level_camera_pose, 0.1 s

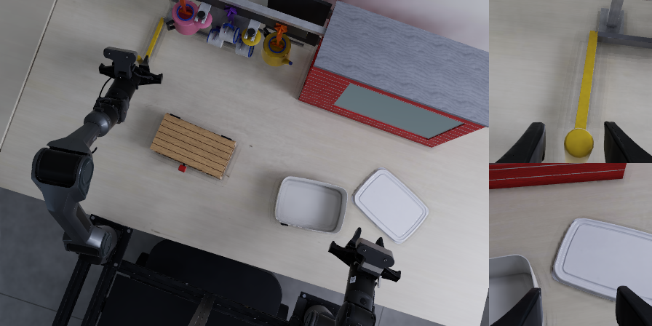R 286 1054 -46, 32 64 70, 91 1 -42, 48. L -288 1161 428, 14 59 79, 98 0 -17, 39. Camera 1232, 0 99 12, 100 0 0
R572764238532564570591501458048 L428790357514559579598500483039

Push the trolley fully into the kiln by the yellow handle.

R572763238532564570591501458047 L428790357514560579598500483008
